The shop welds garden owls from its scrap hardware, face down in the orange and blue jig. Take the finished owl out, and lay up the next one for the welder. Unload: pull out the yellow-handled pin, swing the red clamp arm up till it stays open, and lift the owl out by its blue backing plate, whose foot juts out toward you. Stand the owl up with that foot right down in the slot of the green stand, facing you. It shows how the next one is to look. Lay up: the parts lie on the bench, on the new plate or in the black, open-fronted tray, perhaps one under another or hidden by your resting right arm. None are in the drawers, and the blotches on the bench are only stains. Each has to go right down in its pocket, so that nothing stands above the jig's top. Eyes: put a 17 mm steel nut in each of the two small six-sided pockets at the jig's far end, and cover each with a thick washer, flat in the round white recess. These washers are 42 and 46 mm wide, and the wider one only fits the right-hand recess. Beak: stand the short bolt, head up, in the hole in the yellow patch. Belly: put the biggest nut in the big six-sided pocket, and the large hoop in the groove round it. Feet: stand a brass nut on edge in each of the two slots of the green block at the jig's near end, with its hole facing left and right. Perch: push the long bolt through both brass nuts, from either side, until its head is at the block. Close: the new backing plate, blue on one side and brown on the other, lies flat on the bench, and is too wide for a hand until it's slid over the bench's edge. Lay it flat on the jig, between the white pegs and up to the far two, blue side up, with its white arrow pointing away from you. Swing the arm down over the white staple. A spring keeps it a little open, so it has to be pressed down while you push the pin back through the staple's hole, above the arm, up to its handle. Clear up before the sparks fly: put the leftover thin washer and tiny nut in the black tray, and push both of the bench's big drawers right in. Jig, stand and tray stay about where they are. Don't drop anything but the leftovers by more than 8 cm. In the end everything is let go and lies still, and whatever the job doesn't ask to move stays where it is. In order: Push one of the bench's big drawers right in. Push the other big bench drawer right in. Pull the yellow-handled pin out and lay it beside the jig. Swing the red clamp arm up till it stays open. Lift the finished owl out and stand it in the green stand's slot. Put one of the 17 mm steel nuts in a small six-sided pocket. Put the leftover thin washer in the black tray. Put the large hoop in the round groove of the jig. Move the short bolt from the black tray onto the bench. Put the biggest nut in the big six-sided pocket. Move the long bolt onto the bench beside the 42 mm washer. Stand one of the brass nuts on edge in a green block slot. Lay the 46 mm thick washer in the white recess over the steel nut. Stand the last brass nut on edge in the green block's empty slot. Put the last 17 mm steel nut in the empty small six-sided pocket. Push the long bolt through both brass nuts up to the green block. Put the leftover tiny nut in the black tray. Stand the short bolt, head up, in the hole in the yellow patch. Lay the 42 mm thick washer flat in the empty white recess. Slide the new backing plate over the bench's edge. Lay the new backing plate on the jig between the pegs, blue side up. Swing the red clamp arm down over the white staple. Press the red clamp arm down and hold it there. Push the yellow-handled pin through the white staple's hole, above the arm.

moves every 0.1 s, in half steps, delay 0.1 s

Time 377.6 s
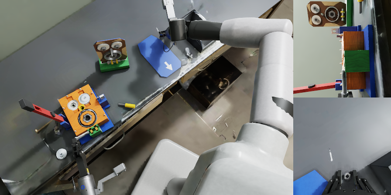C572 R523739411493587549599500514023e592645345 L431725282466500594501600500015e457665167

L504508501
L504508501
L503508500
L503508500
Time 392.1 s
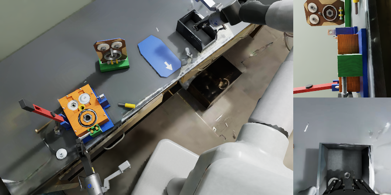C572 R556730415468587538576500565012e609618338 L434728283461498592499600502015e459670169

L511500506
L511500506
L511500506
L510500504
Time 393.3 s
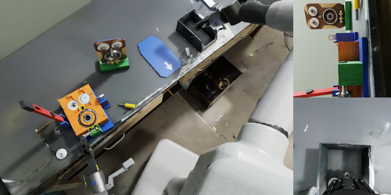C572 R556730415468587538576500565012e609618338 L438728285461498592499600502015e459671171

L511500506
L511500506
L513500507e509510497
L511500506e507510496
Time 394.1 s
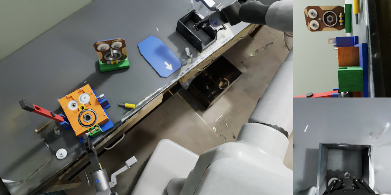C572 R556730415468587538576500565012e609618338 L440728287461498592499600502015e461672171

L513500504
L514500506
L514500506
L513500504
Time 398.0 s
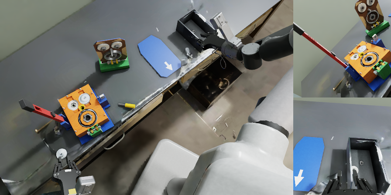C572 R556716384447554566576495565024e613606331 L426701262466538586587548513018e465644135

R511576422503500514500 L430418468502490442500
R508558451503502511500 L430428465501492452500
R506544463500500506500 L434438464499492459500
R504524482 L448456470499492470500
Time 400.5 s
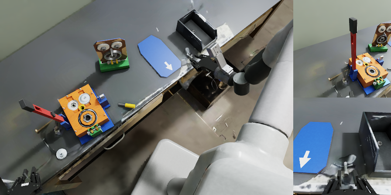C572 R552738378444548567576499564024e606629341 L411684253483550585598500519018e467637131

R489506508
R493500504
R496498501
R496498501
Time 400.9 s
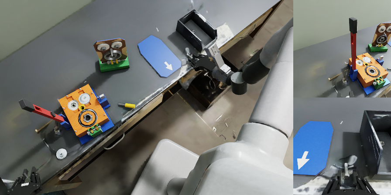C572 R551738379443547567576500565024e606631341 L411684253483550585598500519018e467637131

R496498501
R496498501
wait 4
R500500500500502500476
R500500500500502500476
R499500499500500500486
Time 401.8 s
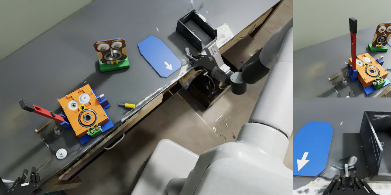C572 R551738380444547568577499564011e606631341 L411684253483550585598500519018e467637131

R499500499500500500490
R500500500500500500490
R500500500500500500490
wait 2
R500482500
R500464500
R494456497503494497490
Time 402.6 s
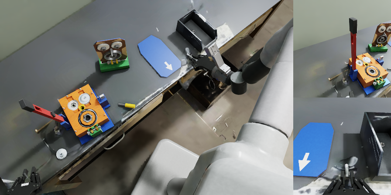C572 R551735379444548568577500564011e607628341 L411684253483550585598500519018e467637131

R486460491504486493490
R469474483506482486490
R454484475509478483490
R423490458510472479490
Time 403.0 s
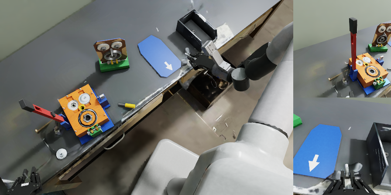C572 R544730375439550561566490574011e608622339 L411684253483550585598500519018e467637131

R404494448512466475490
R386492441512464478490
R382492442513464476490
R376488442513464476490
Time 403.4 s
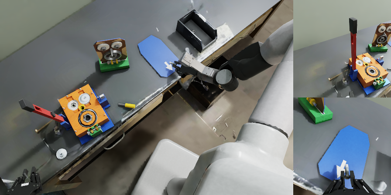C572 R524731363437559550541471587011e607625340 L411684253483550585598500519018e467637131

R376482445513464479490
R373476445514464478490
R373470448516464476490
R371460448514462478490
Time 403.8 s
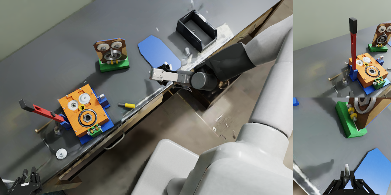C572 R501728352438568540510456589011e602634343 L411684253483550585598500519018e467637131

R370456450514462475490
R372448455516462473490e426590510
R372440457519462473490e404586507
R390450456513466473490
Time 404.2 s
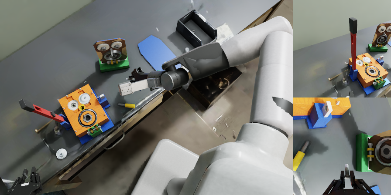C572 R478720343445577532473447580011e587646346 L411684253483550585598500519018e467637131

R396446459514466472490
R401440468519466473490
R404438468519464473490
R408442466520462466490
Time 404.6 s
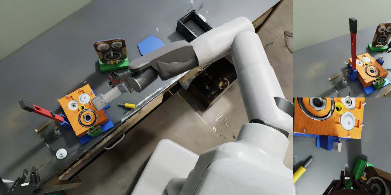C572 R460712334456586527442450565011e560643346 L411684253483550585598500519018e467637131

R409440464524458462490
R414448461526456461490
R421460459527458459490
R430480457526458458490
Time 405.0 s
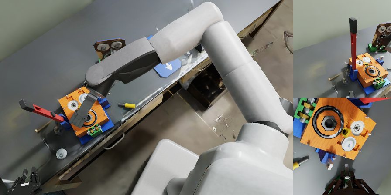C572 R445705324475592530413465535011e532626337 L411684253483550585598500519018e467637131

R436496451525458456490
R450518457522464459490
R461532463517468463490
R479548476513476473490
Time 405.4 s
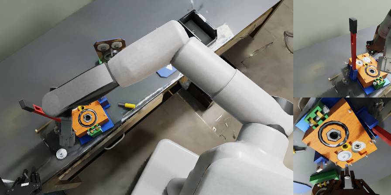C572 R434707315494592538401491505011e512620317 L411684253483550585598500519018e467637131

R490554487510486482490e463528439
R500550497504494490490e479520462
R499538501
R501522504
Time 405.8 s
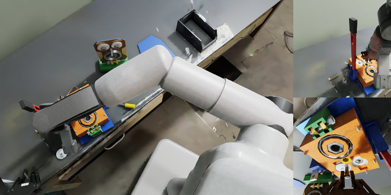C572 R433716313498591542400498498011e505624308 L411684253483550585598500519018e467637131

R503510503
hold
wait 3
R500502503506500500490
R500502500510498502490
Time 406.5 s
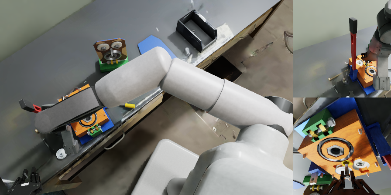C572 R433717314498590543400498498011e505625307 L411684253483550585598500519018e467637131

R501502496510496502490
R500502497510496502490
R499500499511496503490
R500500497511496503490
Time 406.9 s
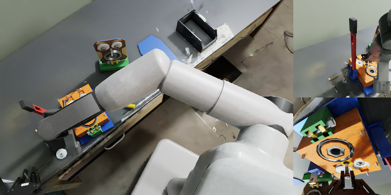C572 R433718314495587549400497496011e504625306 L411684253483550585598500519018e467637131

R500504497507496501490
R499506499
R500508500
R500510500
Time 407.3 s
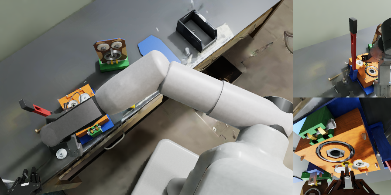C572 R433719313494586551400497494011e504626305 L411684253483550585598500519018e467637131

R500508500
R500508500
R500506500
R499508501
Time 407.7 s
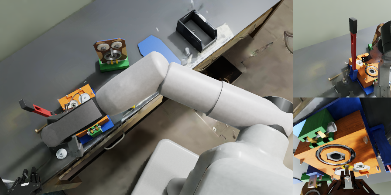C572 R434720313494586551400497494011e504626305 L411684253483550585598500519018e467637131

R499508501
R500500500
hold
R500498500
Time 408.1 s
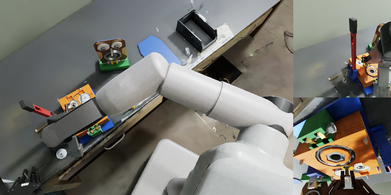C572 R433720313494585552400497494011e504627304 L411684253483550585598500519018e467637131

hold
R500494500
R500490500
R500492500
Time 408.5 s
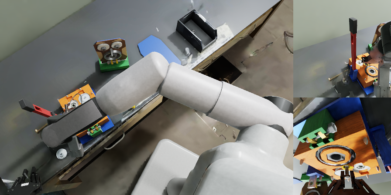C572 R433720313494585552400497494011e504626305 L411684253483550585598500519018e467637131

R500496500
hold
hold
R503498500504500501490
R503498500508498503490
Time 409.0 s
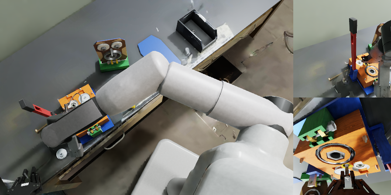C572 R433719313494585553400496494011e504626304 L411684253483550585598500519018e467637131

R501500501510496502490
R499500501510496504490
R499504501507498504490
R500506500
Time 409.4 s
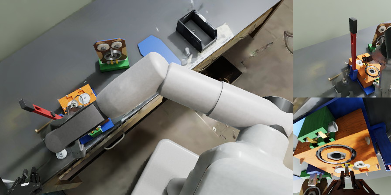C572 R434719313491582557400495492011e503626304 L411684253483550585598500519018e467637131

R500508500
R500510500
R499510501
R500500500
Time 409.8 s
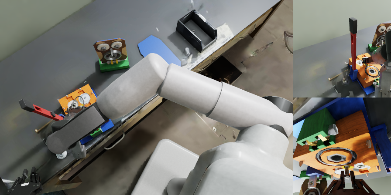C572 R434720313491581557400494492011e503626303 L411684253483550585598500519018e467637131

hold
hold
hold
hold
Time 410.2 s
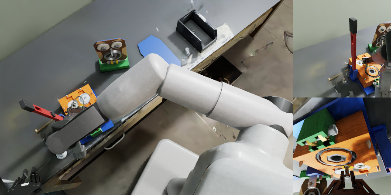C572 R434720313491581557401494492011e503626303 L411684253483550585598500519018e467637131

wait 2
R499496501
R499490501
R500492500
R500496500
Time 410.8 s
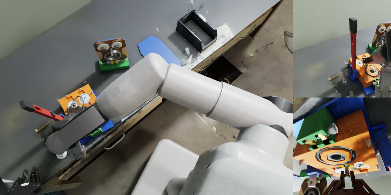C572 R434719313490581558401494491011e503626303 L411684253483550585598500519018e467637131

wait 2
R499498501503500500490
R499498501507500499490
R497500503511500500490
R497500503511498500490
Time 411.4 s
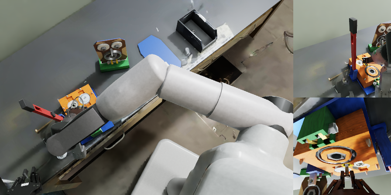C572 R434719313491579561401495491011e503626302 L411684253483550585598500519018e467637131

R496500504511498500490
R500500500500500500490
R500500500500500500490
hold
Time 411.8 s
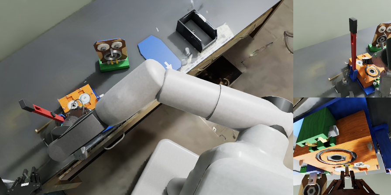C572 R434719313491578562401496490011e502627300 L411684253483550585598500519018e467637131

hold
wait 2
R500502500
R500506500
R500506500
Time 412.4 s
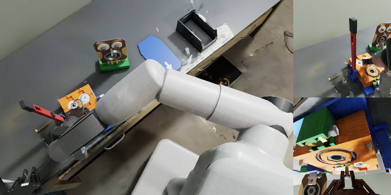C572 R434720313491577563401496490011e502627300 L411684253483550585598500519018e467637131

R500504500
hold
R500504500
hold
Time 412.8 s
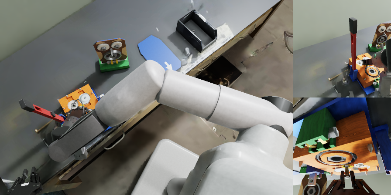C572 R434720313491577563401496490011e502627299 L411684253483550585598500519018e467637131

hold
hold
R500502500
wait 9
R499500499
hold
R497500500
R499500501
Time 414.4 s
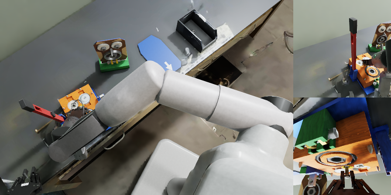C572 R434720313491577563401496491011e502627299 L411684253483550585598500519018e467637131

hold
R499500501
R501498501
hold
hold
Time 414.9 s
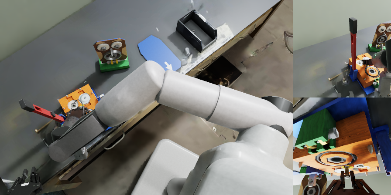C572 R434720313490577563401496490011e502627299 L411684253483550585598500519018e467637131

R501500501
R503500500
hold
R501500499
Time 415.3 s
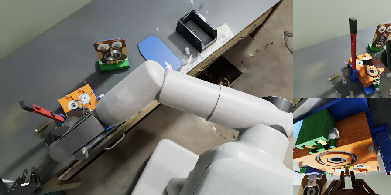C572 R434720313490577563401495490011e502627300 L411684253483550585598500519018e467637131

R501504499
R501508496
R500508497
R499506496
R499504496
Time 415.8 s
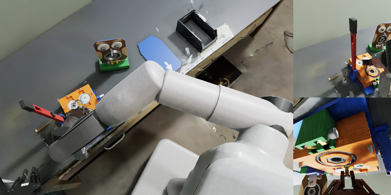C572 R434720313491577563401495491011e502628299 L411684253483550585598500519018e467637131

R499504496
R497502497
R497502497
R497502497
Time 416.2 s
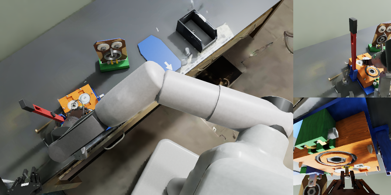C572 R434720313491577563401496491011e502628299 L411684253483550585598500519018e467637131

R496502499
hold
R497502500
hold
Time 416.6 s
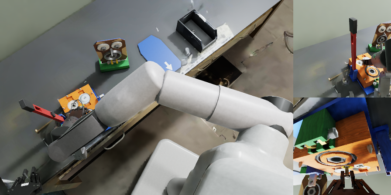C572 R434720313491577563400496491011e502628299 L411684253483550585598500519018e467637131

R499500501
hold
hold
R501500501
hold
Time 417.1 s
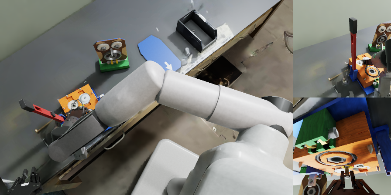C572 R434720313491577563401496490011e502627299 L411684253483550585598500519018e467637131

hold
R503504500
R501508499
R501508499
